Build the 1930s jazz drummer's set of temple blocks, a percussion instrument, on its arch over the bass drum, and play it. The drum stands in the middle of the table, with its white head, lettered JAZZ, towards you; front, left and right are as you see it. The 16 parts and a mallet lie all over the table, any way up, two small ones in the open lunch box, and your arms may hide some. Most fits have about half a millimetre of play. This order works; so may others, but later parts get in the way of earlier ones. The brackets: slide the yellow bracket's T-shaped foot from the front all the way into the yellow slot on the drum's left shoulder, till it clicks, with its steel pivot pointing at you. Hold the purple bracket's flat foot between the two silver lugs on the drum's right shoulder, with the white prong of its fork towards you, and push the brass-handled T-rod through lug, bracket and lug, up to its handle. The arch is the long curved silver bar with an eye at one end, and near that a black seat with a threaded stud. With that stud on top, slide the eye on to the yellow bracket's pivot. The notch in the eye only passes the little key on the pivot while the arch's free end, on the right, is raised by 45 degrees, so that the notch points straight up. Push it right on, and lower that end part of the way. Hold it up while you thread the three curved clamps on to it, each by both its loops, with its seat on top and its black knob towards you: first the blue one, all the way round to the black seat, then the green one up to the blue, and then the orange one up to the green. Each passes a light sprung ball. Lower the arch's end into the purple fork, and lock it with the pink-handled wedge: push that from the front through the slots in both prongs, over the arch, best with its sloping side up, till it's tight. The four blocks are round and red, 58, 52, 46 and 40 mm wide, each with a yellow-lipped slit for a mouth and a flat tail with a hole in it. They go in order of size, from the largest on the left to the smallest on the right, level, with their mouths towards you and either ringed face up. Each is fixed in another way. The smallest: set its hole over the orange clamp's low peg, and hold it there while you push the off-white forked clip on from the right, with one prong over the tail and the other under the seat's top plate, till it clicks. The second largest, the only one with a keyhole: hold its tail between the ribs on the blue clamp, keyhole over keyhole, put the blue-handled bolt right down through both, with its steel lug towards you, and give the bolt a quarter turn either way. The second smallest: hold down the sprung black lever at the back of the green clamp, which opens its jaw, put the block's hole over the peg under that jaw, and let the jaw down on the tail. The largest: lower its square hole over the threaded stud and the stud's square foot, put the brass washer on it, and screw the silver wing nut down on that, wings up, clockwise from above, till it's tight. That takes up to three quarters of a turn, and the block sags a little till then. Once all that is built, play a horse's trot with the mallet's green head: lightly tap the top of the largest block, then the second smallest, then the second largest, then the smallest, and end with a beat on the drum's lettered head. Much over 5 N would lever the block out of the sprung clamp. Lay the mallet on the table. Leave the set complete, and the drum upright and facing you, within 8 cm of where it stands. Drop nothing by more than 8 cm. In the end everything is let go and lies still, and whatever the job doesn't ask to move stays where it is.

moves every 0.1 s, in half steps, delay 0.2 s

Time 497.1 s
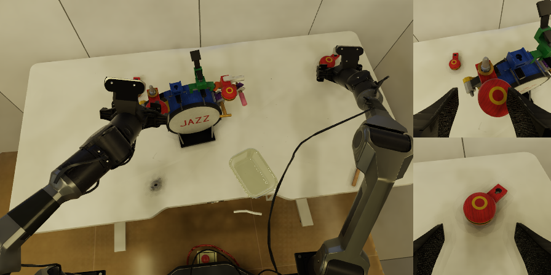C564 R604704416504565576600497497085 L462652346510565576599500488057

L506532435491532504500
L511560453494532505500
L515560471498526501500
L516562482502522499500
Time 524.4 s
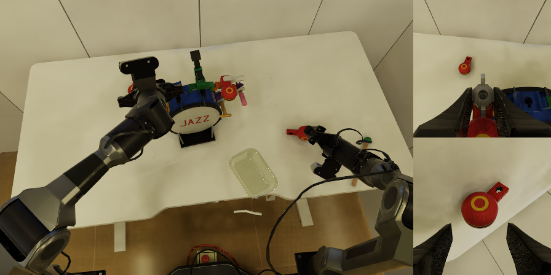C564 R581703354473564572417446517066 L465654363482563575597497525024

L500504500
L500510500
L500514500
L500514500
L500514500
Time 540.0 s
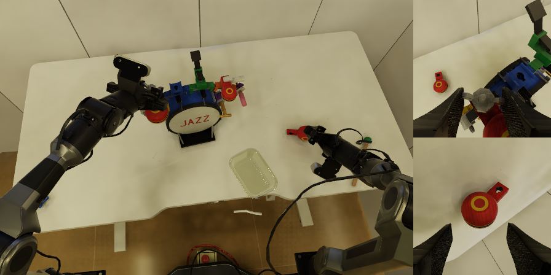C564 R581703354473564572417446517066 L466657364532563570591501458044

L506500493498544499500
L506500495498544499500
L506500495498546499500
L506500493498546499500
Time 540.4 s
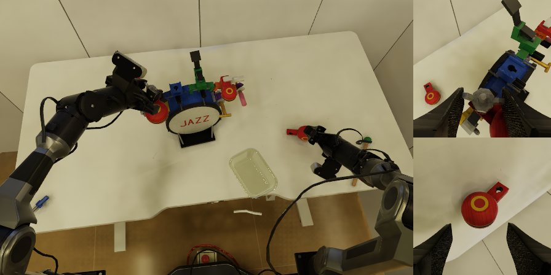C564 R581703354473564572417446517066 L467657364548564560578501437044

L506500493498546499500
L506500493498546499500
L505500491497546497500
L505498491497546497500
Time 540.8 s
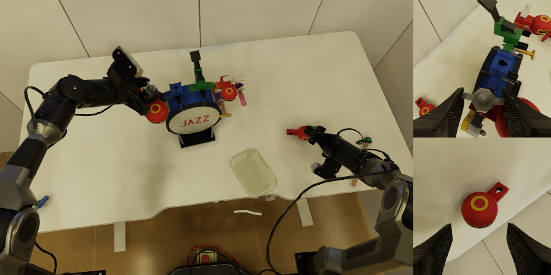C564 R581703354473564572417446517066 L467657364561564546559502419044

L504498493497530497500
L501498496499516498500
L502498494497506497500
hold
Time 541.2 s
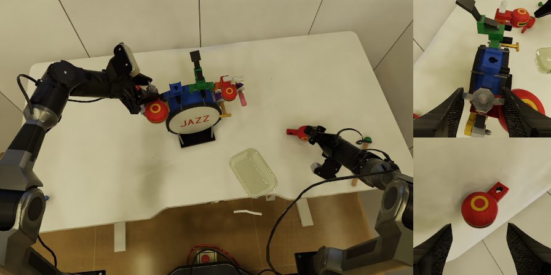C564 R581703354473564572417446517066 L468657363568565534543502410044

hold
hold
hold
hold
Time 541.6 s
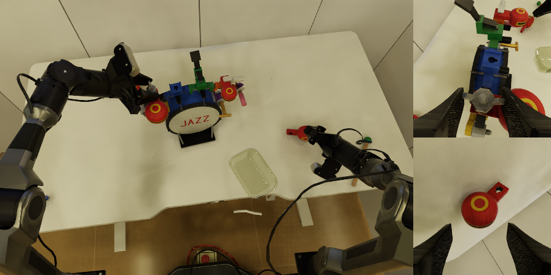C564 R581703354473564572417446517066 L468657363568565534543502410044

hold
hold
hold
L502504499
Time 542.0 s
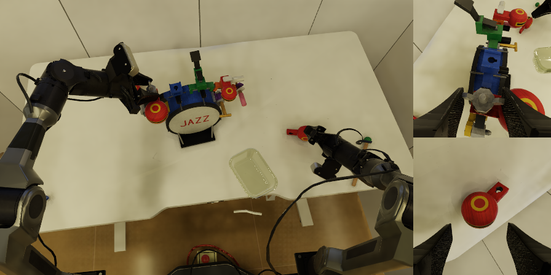C564 R581703354473564572417446517066 L468657363569564533542501409044

L504510499
L504510499500500500514
L504510499500500500510
L502510499
L502512499
L500514500
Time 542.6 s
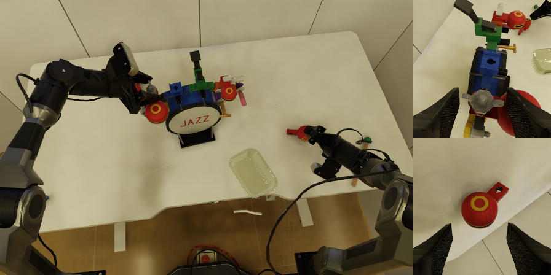C564 R581703354473564572417446517066 L468657363570563533542500409054

L500514500
L500508500499484502508
L499502502500468500508
L498502506500454500500
L499506510500448500500
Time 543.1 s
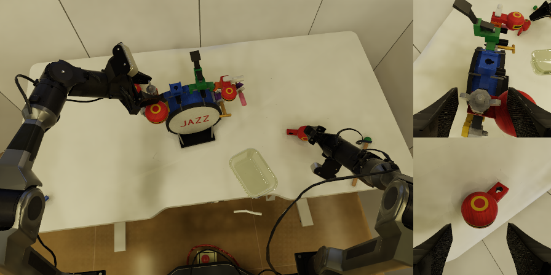C564 R581703354473564572417446517066 L468656362569563536547499412061

L499512512499448502500
L497514512501448502500
L495512511503448503500
L495510511504448501500
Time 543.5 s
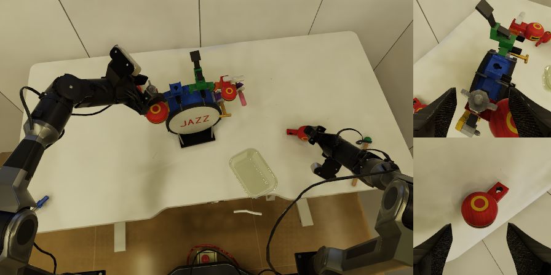C564 R581703354473564572417446517066 L468655363557563553570497428061

L495508511504448501500
L497506512504450501500
L499504510506450500500
L500502508506452500500
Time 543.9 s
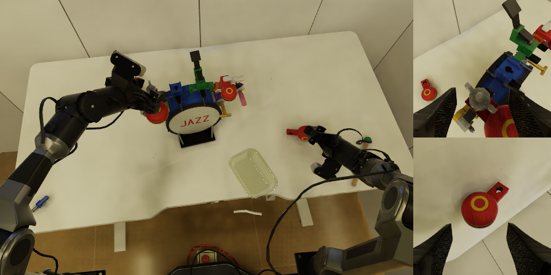C564 R581703354473564572417446517066 L466656363539565565587496452061

L502500507506454500500
L504500507508456500500
L507504506506456500500
L508508507504456501500
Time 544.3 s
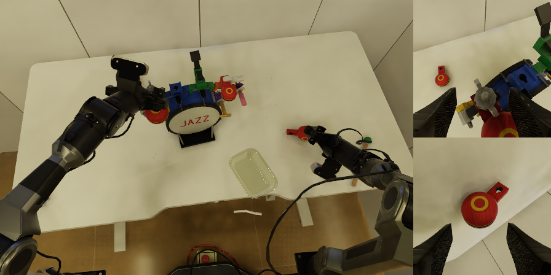C564 R581703354473564572417446517066 L465656363518565574598497480061

L510510507504456501500
L508510507504456501500
L509512505504458501500
L509512505501458502500
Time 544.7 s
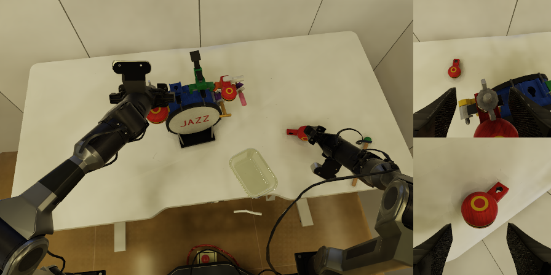C564 R581703354473564572417446517066 L464656363496564577600496508061

L512510503501474502500
L512508503503490505500
L513508504503502505500
L517506507505506506500
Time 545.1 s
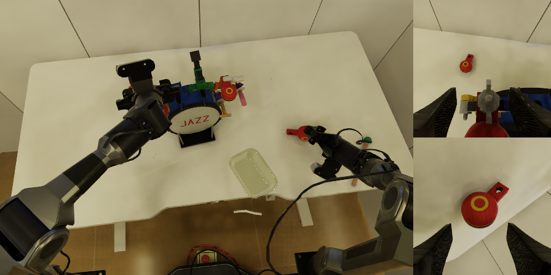C564 R581703354473564572417446517066 L463657363481565574596495529061

L519506506505508506500
L519506506503508505500
L519508506503508505500
L519508506503508505500
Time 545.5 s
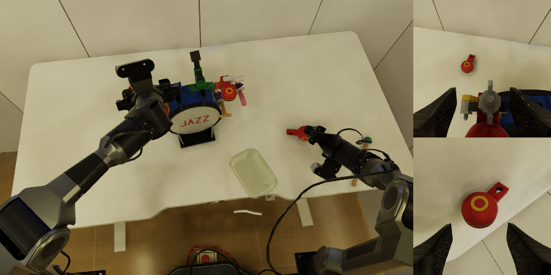C564 R581703354473564572417446517066 L463657363480564574595495530061

L519508506503510505500
L519508506503508505500
L517508505503508505500
L517508505502508507500
L517508505503508505500
L517508505503508505500
L519508506503510505500
L517508505503508505500
L517508505502508507500
L517508505502508507500
L517508505503508505500
L519508506503510505500
L519508506503510505500
L517508505503508505500
L517508505502508507500
L517508505502508507500
L517508505503508505500
L519508506503510505495
L519508506503510505495
L517508505502508507493
L517508505502508507493
L517508505503508505493
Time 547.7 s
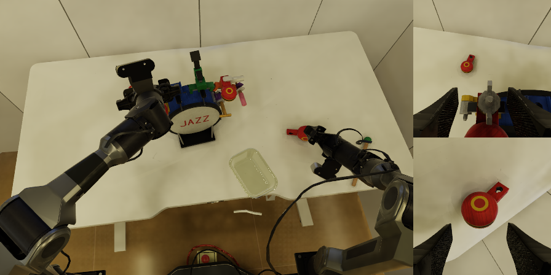C564 R581703354473564572417446517066 L463657363480564574595495530055

L517508505503510505494
L517508505503510505500
L518508503502508507500
L516508503502508507500
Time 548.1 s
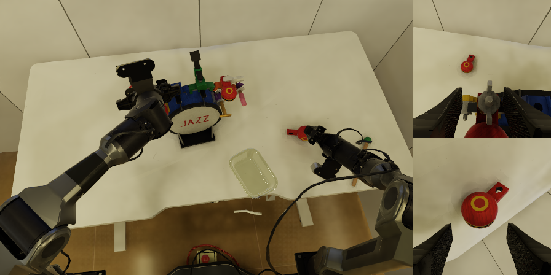C564 R581703354473564572417446517066 L463657363480564574595495530046

L515508504502508507500
L517508505503508505500
L517508505503510505500
L517508505503510505500
L517508505503508505500
L515508504502508507500
L515508504502508507500
L515508504503508505500
L517508505503508505500
L517508505503508505500
L515508504503508505500
L517508505503508505500
L515508504502508507500
L515508504502508507500
L515508504503508505500
L517508505503508505500
L517508505503508505500
L515508504502508507500
L517508505503508505500
L517508505503508505500
L517508505503508505500
L517508505503508505500
L517508505502508507500
L513508504501508504500
L514506502501508504500
L512506503501506504500
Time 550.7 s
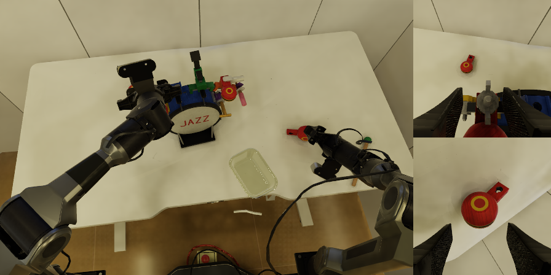C564 R581703354473564572417446517066 L463657363480564575596496529046

L512506503501506504500
L512506503501506502500
L512506503501506502500
L516508503501506504495
L520508504501506504495
L518506503501506504493
L512504503503506503494
L510502503503506503500
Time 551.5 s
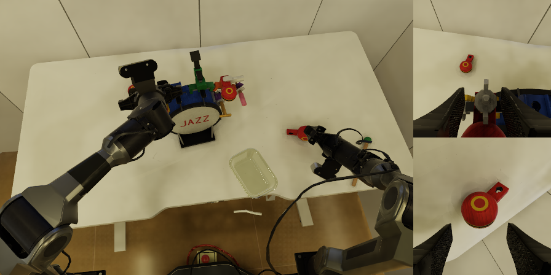C564 R581703354473564572417446517066 L464657363480564575596496529040

L510502503501506502500
L508504502501506504500
L508504502501506504500
L508504502501506502500
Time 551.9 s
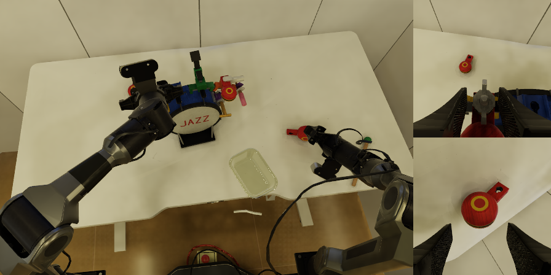C564 R581703354473564572417446517066 L464657363480564575596496529037

L508504502501506502500
L508504502501506504500
L508504502501506504500
L508504502501506502500
L508504502501506502500
L508504502501506502500
L508504502501506502500
L508504502501506502500
L508504502501506502500
L506502502
L504500501
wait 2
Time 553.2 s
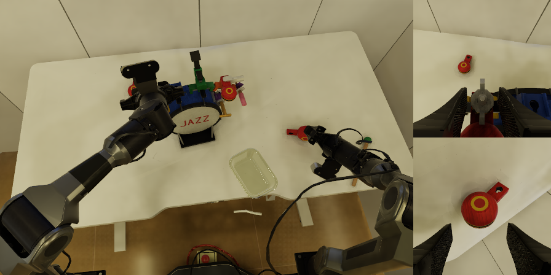C564 R581703354473564572417446517066 L465658364481563575596496527037

hold
L502498499500500500495
L502498499500500500495
L502498499500500500493
L502498499500500500493
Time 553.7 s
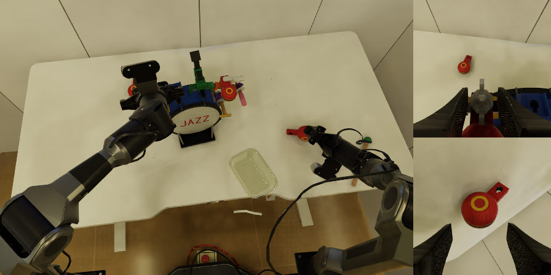C564 R581703354473564572417446517066 L465658364481563575596497527032

L502498499500500500493
L500498500500500500493
L502498501500500500493
L504500501500500500493
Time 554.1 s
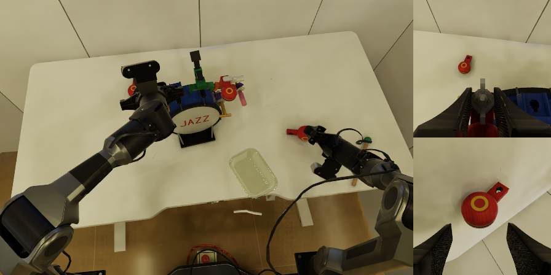C564 R581703354473564572417446517066 L465658363481563575596497527024

L502498501500500500495
L502498501501500498495
L504498501501500498507
L504498501
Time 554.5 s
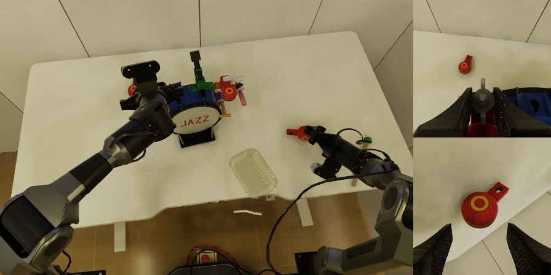C564 R581703354473564572417446517066 L465658363481563575596497527024

hold
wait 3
L502500499500514500500
L502500499502530501500
L504500499502542501500
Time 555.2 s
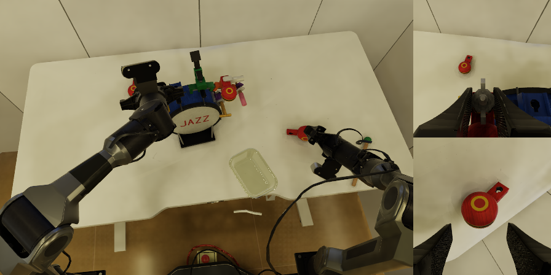C564 R581703354473564572417446517066 L465658363481563575597498526024

L504500499500544500500
L504500499500544500500
L504500499500546500500
L502500499502546501500
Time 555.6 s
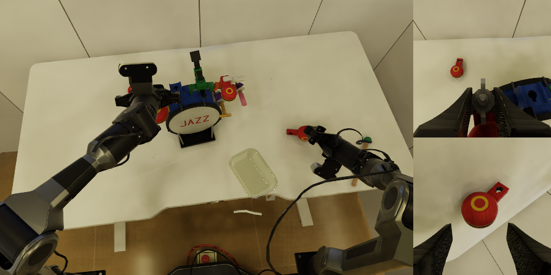C564 R581703354473564572417446517066 L465658364499563578600498503024

L502500499502546501500
L502500499502544501500
L501500498502544501500
L501500496502544501500
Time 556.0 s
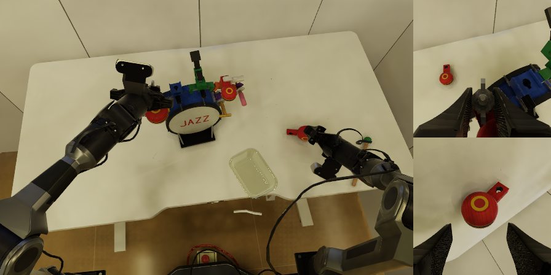C564 R581703354473564572417446517066 L466658364519563575597499476024

L501500496502544501500
L499500496502542501500
L499500496500542500500
L499502496500544500500
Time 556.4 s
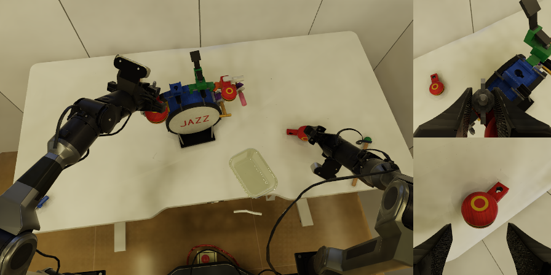C564 R581703354473564572417446517066 L467658364537563568588500452024

L501502496498544499500
L502502494498546499500
L502502494498546499500
L500502494498546499500
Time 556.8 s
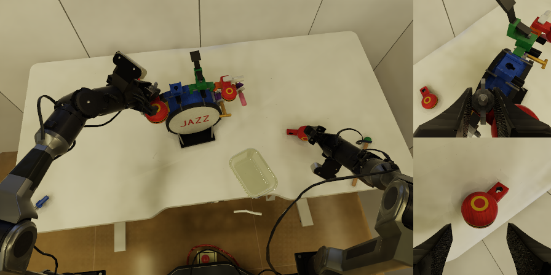C564 R581703354473564572417446517066 L467658364552563557573501432024

L500500492498544499500
L500500492498544499500
L500500492498544499500
L500500494499530498500
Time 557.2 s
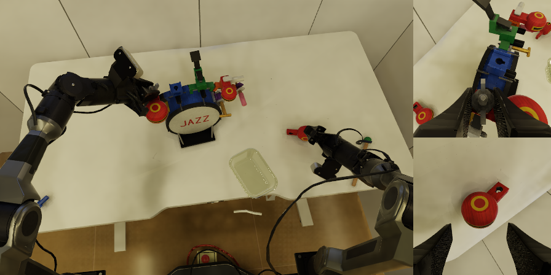C564 R581703354473564572417446517066 L468658364564564542554502416024

L499500496499516498500
L497500495497506497500
L497498497
hold
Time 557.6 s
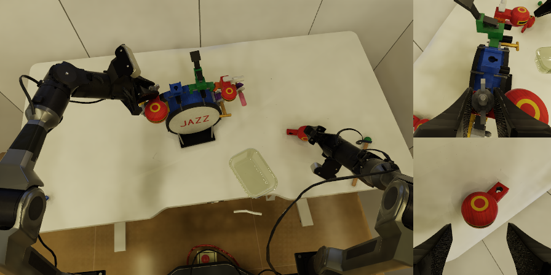C564 R581703354473564572417446517066 L468658364568564534544502410024

hold
hold
hold
hold
hold
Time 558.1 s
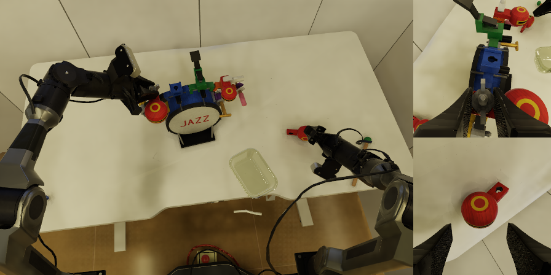C564 R581703354473564572417446517066 L468658364569564534543501410024

hold
hold
hold
hold
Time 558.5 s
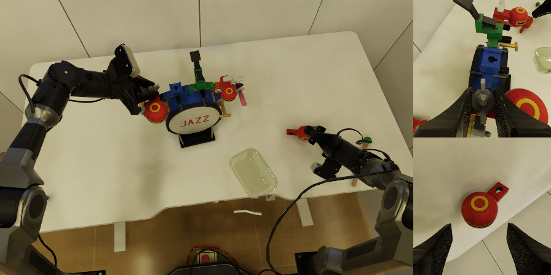C564 R581703354473564572417446517066 L468658363569564533543501410024

L499500498500504500500
L499500498500510500500
L499500498500514500500
L500500500500500500500
L500500500500500500500
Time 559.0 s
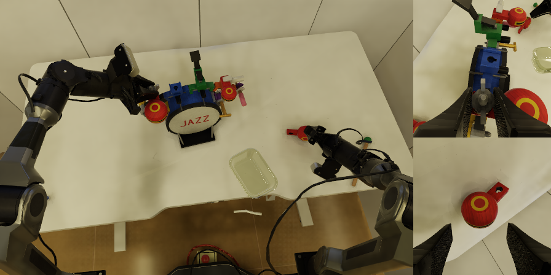C564 R581703354473564572417446517066 L468658363571564530540500408024

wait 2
L504502501
L506504500
L506504500500500500514
L506504500500500500510
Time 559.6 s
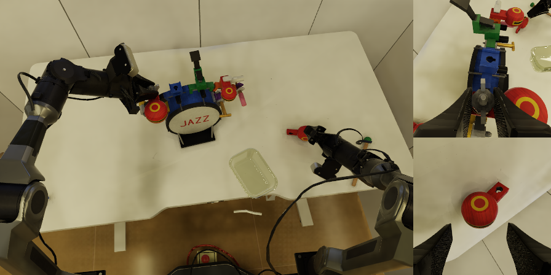C564 R581703354473564572417446517066 L468658364571564530539500408024

L506504502
L506504502
L506504502
L503504503
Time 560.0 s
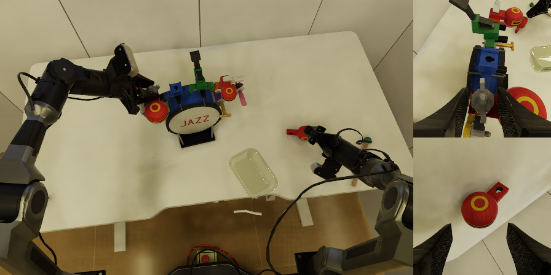C564 R581703354473564572417446517066 L468658363571564530539499408034

L503496503502482501528
L503488503504466501528
L502488507502454501515
L505496506502452501500
L502500509502450501500
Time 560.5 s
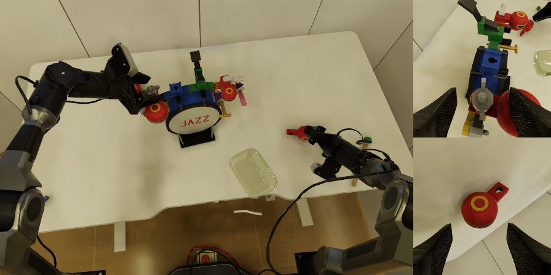C564 R581703354473564572417446517066 L468656363567563539551499414061

L499500510502448501500
L499498510504448499500
L499496510504448499500
L499494510504450499500
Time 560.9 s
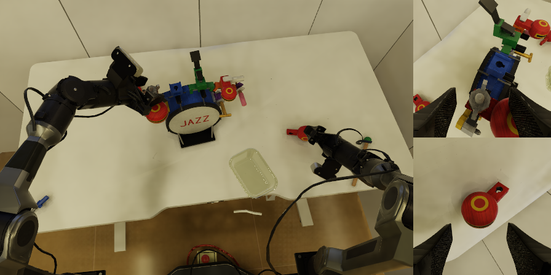C564 R581703354473564572417446517066 L467656363554564554572498431062

L499492510506450500500
L500492508507450498500
L502490509507450496500
L504490509509452496500
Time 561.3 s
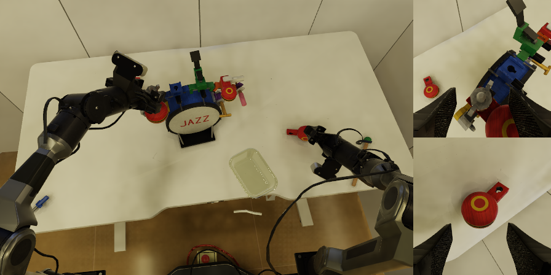C564 R581703354473564572417446517066 L466657363536566566589498454062

L506488508509454496500
L508492507507456496500
L509498505505456497500
L511502505504456499500
